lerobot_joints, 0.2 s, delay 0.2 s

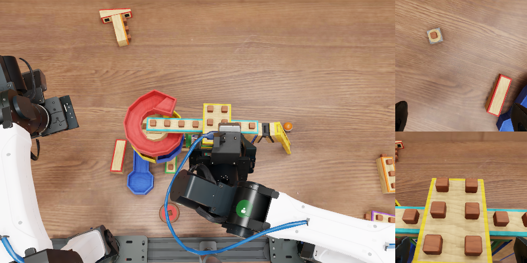R joints 71 78 55 -41 54 57, 230 -21 221, 86 -3 -52, -2 -100 2, 85. L joints 20 78 74 -68 1 2, 274 345 221, 29 8 -95, 30 -95 1, 83. Camera 26 42 910, 31 -2 -95, -1 -100 2
{"right_j1.pos": 70.6, "right_j2.pos": 77.6, "right_j3.pos": 55.2, "right_j4.pos": -41.2, "right_j5.pos": 54.1, "right_j6.pos": 57.3, "right_grip.pos": 91, "left_j1.pos": 19.7, "left_j2.pos": 77.9, "left_j3.pos": 74.2, "left_j4.pos": -68.3, "left_j5.pos": 1.1, "left_j6.pos": 2.1, "left_grip.pos": 89}

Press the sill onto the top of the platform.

{"right_j1.pos": 66.4, "right_j2.pos": 64.3, "right_j3.pos": 58.9, "right_j4.pos": -52.9, "right_j5.pos": 47.3, "right_j6.pos": 64.6, "right_grip.pos": 91, "left_j1.pos": 19.7, "left_j2.pos": 77.9, "left_j3.pos": 74.2, "left_j4.pos": -68.3, "left_j5.pos": 1.1, "left_j6.pos": 2.1, "left_grip.pos": 89}
